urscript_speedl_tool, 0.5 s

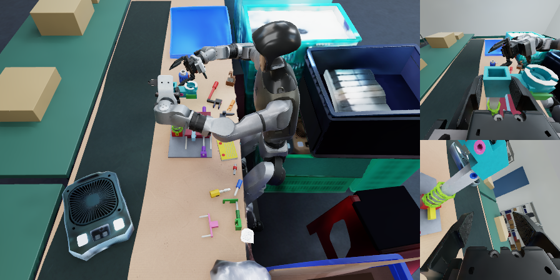R -131 715 873, -75 16 -64, -42 -87 26, 68. L -138 670 759, 0 25 97, 100 0 0, 42. Camera 948, 0 79 61, 100 0 0

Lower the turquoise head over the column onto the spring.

speedl(in_tool([0.000, 0.000, 0.000, 0.00, 0.00, 0.00]), a=5) # right
rq_move(40) # right
speedl(in_tool([-0.014, 0.001, 0.005, 0.00, 0.00, 0.00]), a=5) # left
rq_move(255) # left
